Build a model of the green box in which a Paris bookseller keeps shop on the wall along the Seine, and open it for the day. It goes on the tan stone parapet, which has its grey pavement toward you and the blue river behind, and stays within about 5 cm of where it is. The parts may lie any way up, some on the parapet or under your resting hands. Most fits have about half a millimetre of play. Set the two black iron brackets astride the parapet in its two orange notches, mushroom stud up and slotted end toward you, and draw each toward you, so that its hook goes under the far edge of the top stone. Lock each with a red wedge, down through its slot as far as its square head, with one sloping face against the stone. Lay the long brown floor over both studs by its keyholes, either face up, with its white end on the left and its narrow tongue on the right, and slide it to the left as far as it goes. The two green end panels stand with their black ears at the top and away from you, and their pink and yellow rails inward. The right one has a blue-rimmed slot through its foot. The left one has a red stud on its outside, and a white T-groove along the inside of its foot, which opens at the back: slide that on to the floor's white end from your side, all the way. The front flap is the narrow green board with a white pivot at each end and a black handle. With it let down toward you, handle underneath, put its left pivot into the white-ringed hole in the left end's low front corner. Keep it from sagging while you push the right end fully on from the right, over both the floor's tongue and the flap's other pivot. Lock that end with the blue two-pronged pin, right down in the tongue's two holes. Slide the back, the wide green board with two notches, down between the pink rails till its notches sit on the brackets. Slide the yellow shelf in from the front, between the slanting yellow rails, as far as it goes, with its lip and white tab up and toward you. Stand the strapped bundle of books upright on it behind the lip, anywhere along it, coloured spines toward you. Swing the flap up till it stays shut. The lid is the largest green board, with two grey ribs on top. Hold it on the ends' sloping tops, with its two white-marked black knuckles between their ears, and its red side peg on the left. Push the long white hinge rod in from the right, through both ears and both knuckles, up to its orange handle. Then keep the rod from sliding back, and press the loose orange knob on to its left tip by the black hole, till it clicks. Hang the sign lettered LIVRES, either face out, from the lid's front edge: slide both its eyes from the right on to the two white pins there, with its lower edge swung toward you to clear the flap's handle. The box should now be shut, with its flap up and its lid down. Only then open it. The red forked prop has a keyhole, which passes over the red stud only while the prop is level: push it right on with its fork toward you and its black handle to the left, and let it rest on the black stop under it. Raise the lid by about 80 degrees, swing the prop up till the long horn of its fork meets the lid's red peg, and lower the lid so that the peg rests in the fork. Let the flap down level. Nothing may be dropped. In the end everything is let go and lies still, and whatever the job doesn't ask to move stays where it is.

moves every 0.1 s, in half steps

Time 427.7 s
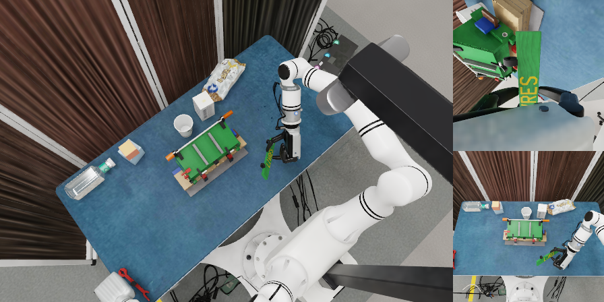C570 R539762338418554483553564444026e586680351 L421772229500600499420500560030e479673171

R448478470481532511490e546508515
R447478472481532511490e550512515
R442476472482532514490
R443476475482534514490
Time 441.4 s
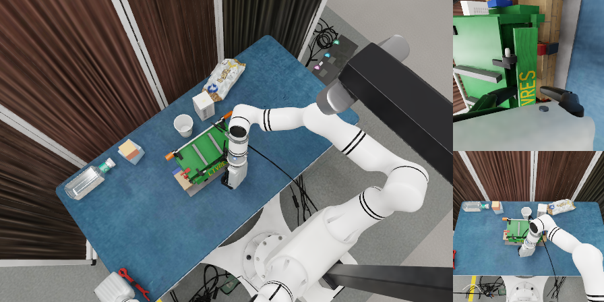C570 R500772331445564554538577449033e561677334 L421772229500600500420500560030e479674171

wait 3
R501498498 L500514500
R504496495 L500528500
R512486488 L502552501
R518478482 L502566501
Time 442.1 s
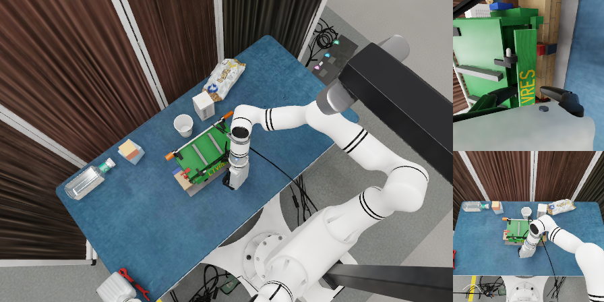C570 R501771330446564554538577448033e562675335 L421778229500600500420500560030e478678171

R524472483498502504500 L504566502
R529470485496504509500 L504558502
R530472503490510515500 L501538503
R528478516487514523500 L502522501
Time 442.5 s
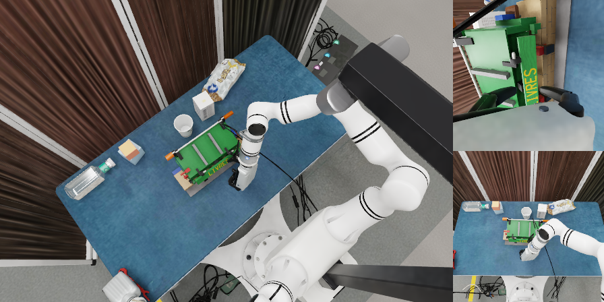C570 R507765329443562555529577443033e573668343 L421789229500600500420500560030e479689172

R525480526486518529496 L501508503e508512497
R525482526485518531500 L502504501e507508495
R524482529484520530500
R524482529484520530500
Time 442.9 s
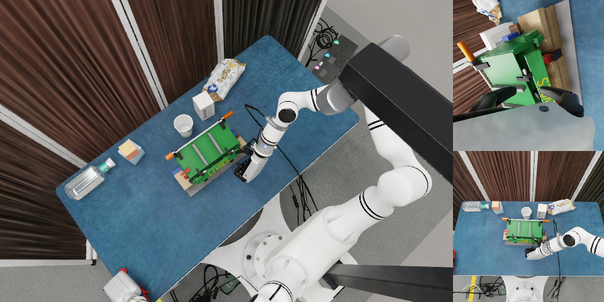C570 R512762335438555556505574433033e593669352 L421790230500600500420500561030e480691172

R524482529484520530500
R524482529484522530500
R524482529484522530500
R524480529484520530500e607568494
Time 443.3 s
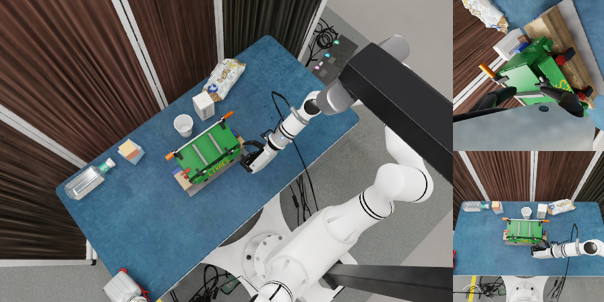C570 R517759341436549559483566427033e612676355 L421790230500600500420500560030e480691172

R524482529484522530500e602576482
R522480528485520531500
R522480528484520530500
R523482531482520529500
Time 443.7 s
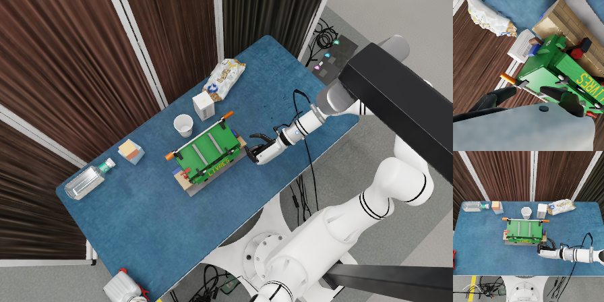C570 R522755347435541563460553425033e631691350 L421790229500600500420500560030e480691172

R525482532484522530500
R525482532484522530500
R525482532484520530500
R524482534484520530500
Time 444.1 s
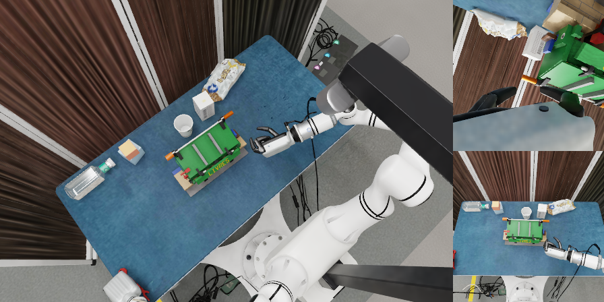C570 R528752354436534569438531428033e643706338 L421790229500600500420500560030e480691172

R523484531484520530500
R520484527485518526500
R515488520489512519500
R512490517490510515500
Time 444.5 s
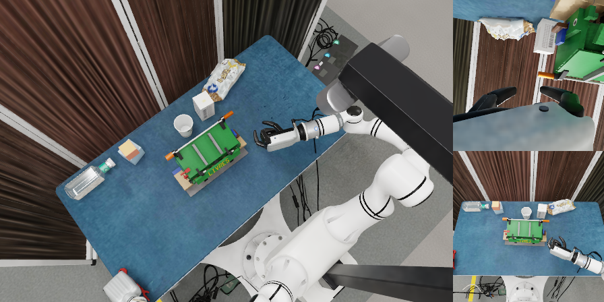C570 R531749359439530573427514433033e645715329 L421790229500600500420500560030e480691172

R511490514493508514500
R510490511494508513500
R508492511495508511500e496524476
R506494510496506509500e496520480
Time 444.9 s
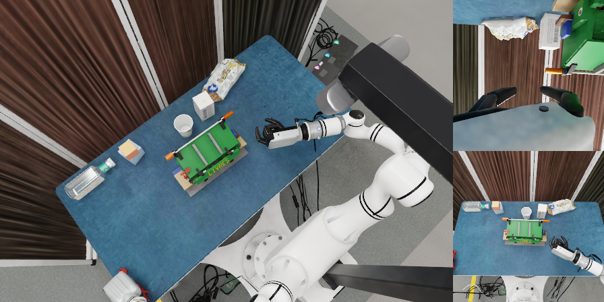C570 R533748361441529575423506437033e645719324 L421790229500600500420500560030e480691172

R506494510496504509500
R508492511496506509500
R505494507497504507500
R501496503
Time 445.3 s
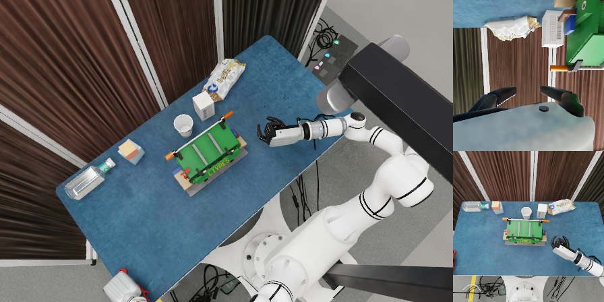C570 R534747363441528576421501439033e645721322 L421790229500600500420500560030e480691172

R499496502
R499494502
R497496501
R498496499
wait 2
L500504500
L500506500
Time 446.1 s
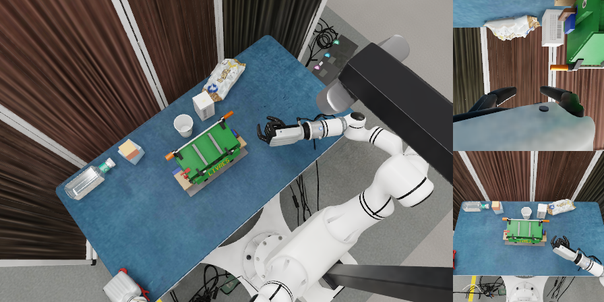C570 R534747363441528576421500439033e644722322 L421790229500600499420500560030e480691172

L500510500
L501514503
L501512503
L503512504
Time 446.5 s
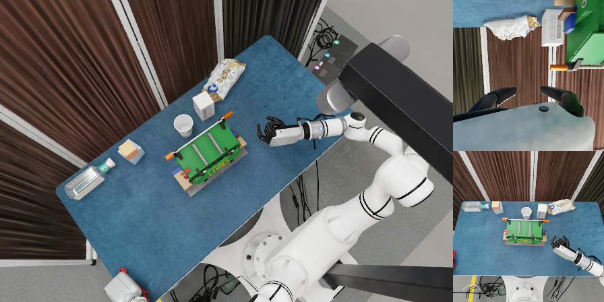C570 R534747363441528576421500439033e644722322 L421792229500600499420500560030e480693172

L501512503
L503510504
L503506504
L501504503
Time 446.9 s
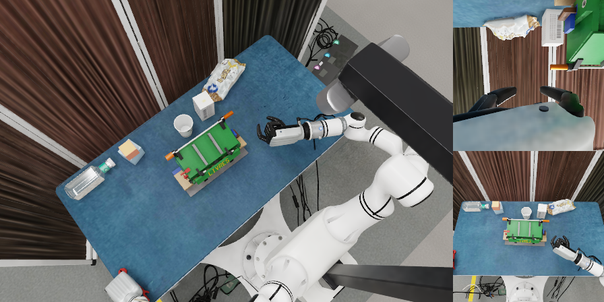C570 R534747363441528576421500439033e644722322 L421794229500600499420500560030e480694173

hold
hold
L502500505
L502500505
hold
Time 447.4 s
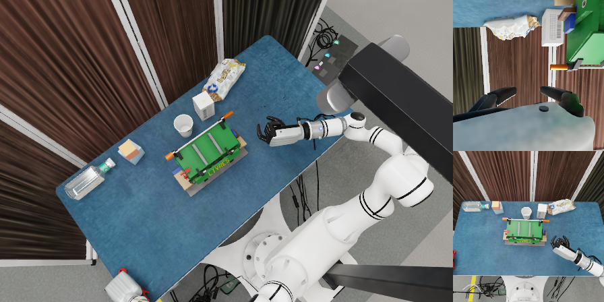C570 R534747363441528576421500439033e644722322 L421794229500600499420500560030e480695173

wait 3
L500502500502502501487
L500504500500502500487
L500506496498500499490
L499504497
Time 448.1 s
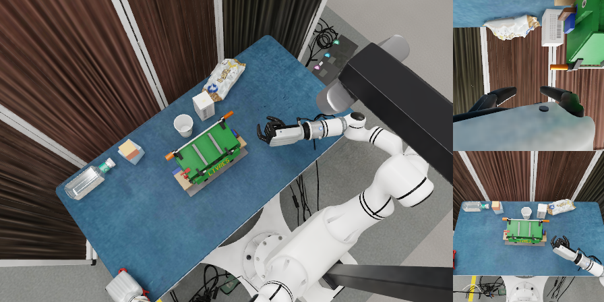C570 R534747363441528576421500439033e644722322 L421795229500600500421500561015e480695173

L498502499502500501487
L500502500502500501490
L501502498500500500493
L500500496500500500493
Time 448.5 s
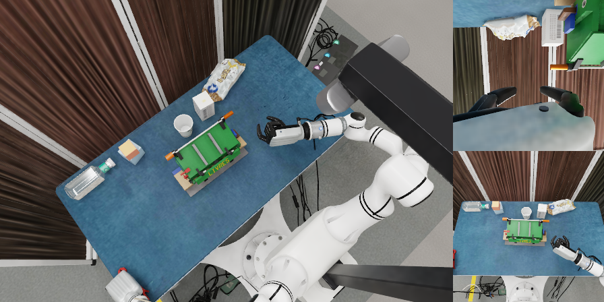C570 R534747363441528576421500439033e644722322 L421795230500600500421499561013e480695173

L500500496500500500493
hold
hold
hold
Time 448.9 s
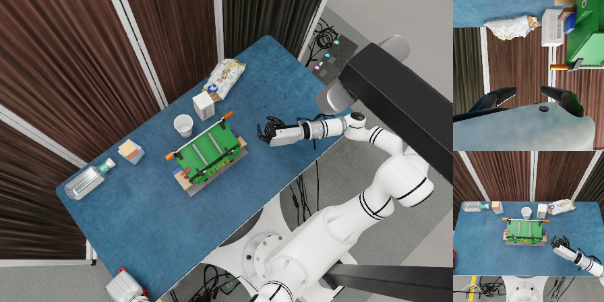C570 R534747363441528576421500439033e644722322 L421795230500600500421499561013e480695173

hold
L500494500
L500486500
L501466503
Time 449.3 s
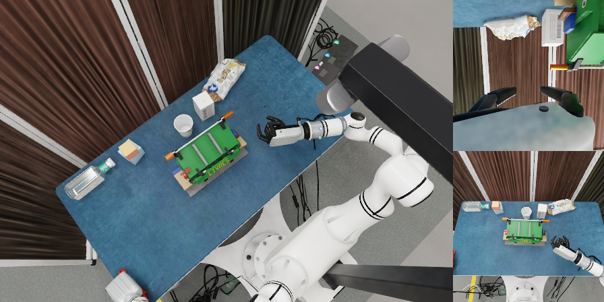C570 R534747363441528576421500439033e644722322 L422793229500600500421500561013e480693172

L498450504
L496452505
L497462505
L500480504
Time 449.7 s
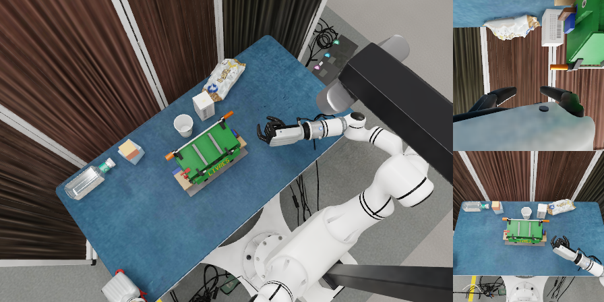C570 R534747363441528576421500439033e644722322 L421786229500600500421500561013e480687171

L497490505
L498496504
L497496505
L497496505
L499496506
L498496504
L498496504
hold
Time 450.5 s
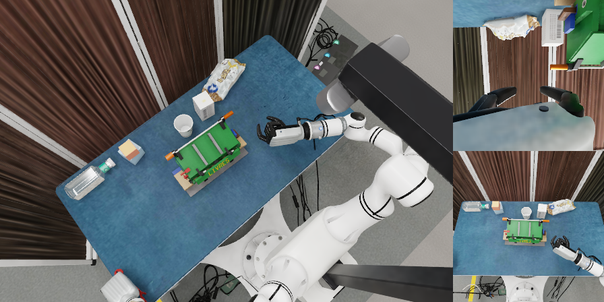C570 R534747363441528576421500439033e644722322 L421785229500600500421500561013e480686171

hold
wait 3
L506498510504500495493
L511496519509500491493
L522492533514504485493
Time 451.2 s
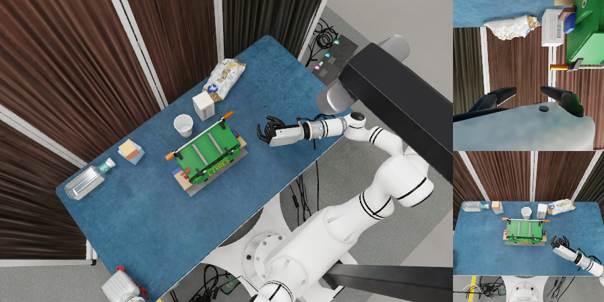C570 R534747363441528576421500439033e644722322 L423784233505600506421500561013e480686171

L529490545521506479493
L532488549522508477493
L533490547520506476493
L534490550522508477493
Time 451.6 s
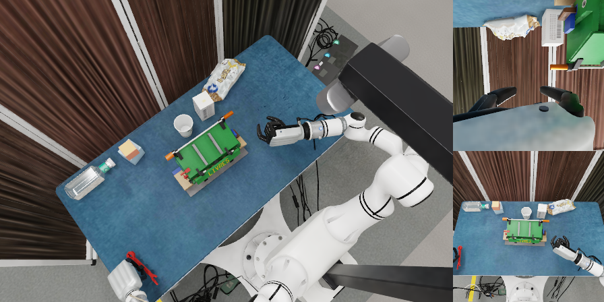C570 R534747363441528576421500439033e644722322 L429782242521595522422503563013e480685171

L534490554524508478493
L536492550521510479493
L538492551523508475493
L535490552524508478493
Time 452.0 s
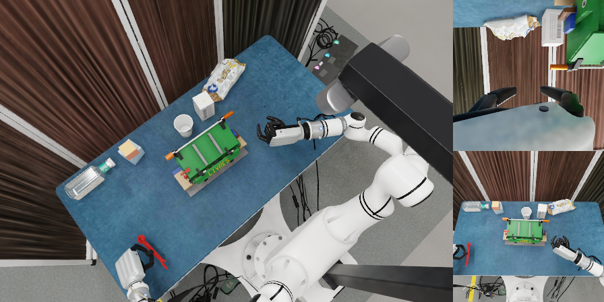C570 R534747363441528576421500439033e644722322 L438778256541582540426505567013e474685177

L537492553524508478493
L539492557525508476493
L539492557526508475493
L539492557526508475493
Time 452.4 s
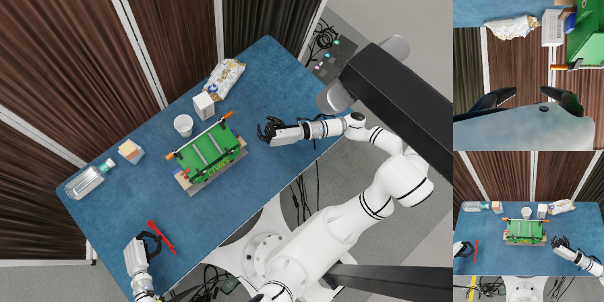C570 R534747363441528576421500439033e644722322 L445775267557563552429505570013e469690183

L541492557527508475493
L543492558527508475493e498554528
L543492558527508475493
L540490559527506475493
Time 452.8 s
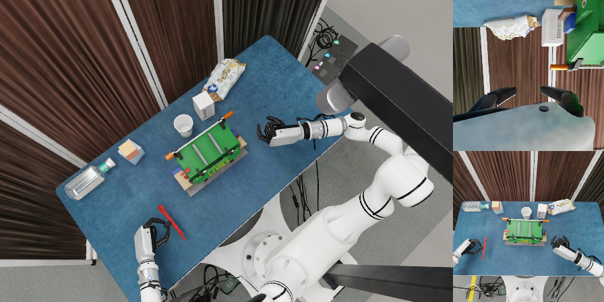C570 R534747363441528576421500439033e644722322 L452772279569540560433504574013e469700190

L541490562527506475493
L544492561526506475493
L543492558526506475493
L529496536516506485493
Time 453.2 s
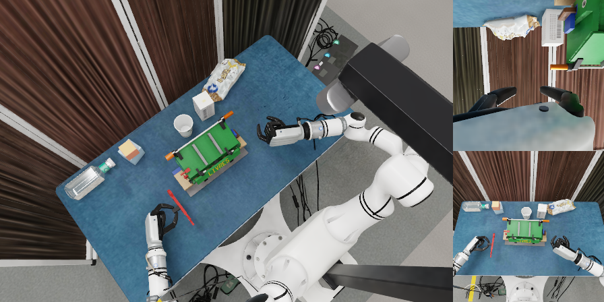C570 R534747363441528576421500439033e644722322 L459769290576516563436502577013e470711198

L526500530512504488493
L523500531513502486493
L527500535512504488493
L518500522508504493493
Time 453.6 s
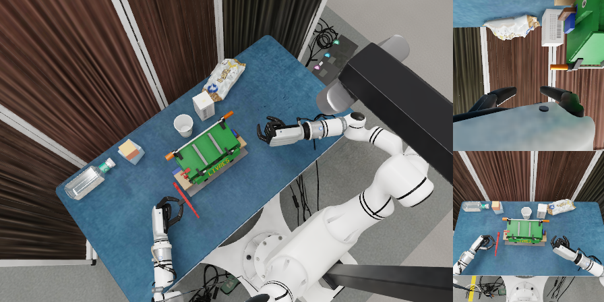C570 R534747363441528576421500439033e644722322 L463769296578505562438500578013e473717204

L515504516504502495493
L515508516
L514508518504500497493
L510506516
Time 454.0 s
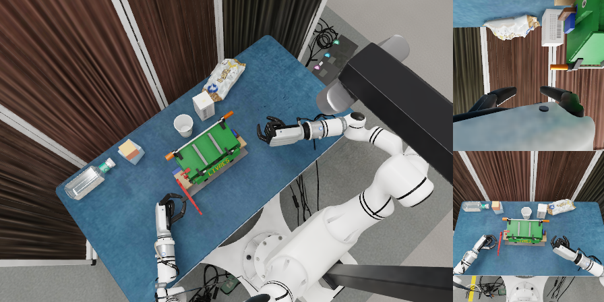C570 R534747363441528576421500439033e644722322 L466770299579502562438500579013e474720207

L511504514502500496493
L506502510
L506504510
L506508510
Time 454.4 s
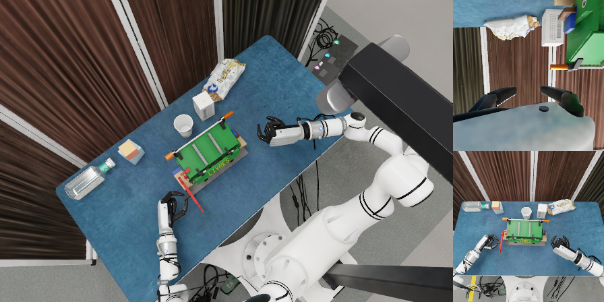C570 R534747363441528576421500439033e644722322 L467770301579500562438500579013e475721208

L505506509
L502504505
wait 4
L502502501
L503500504502498501493
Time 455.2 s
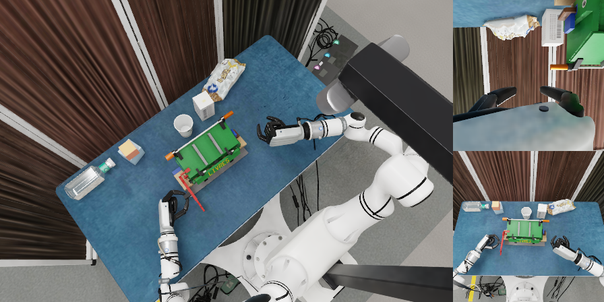C570 R534747363441528576421500439033e644722322 L467771302579501562438500579013e475722209

L505498504
L507498503
L505500503
L504500502
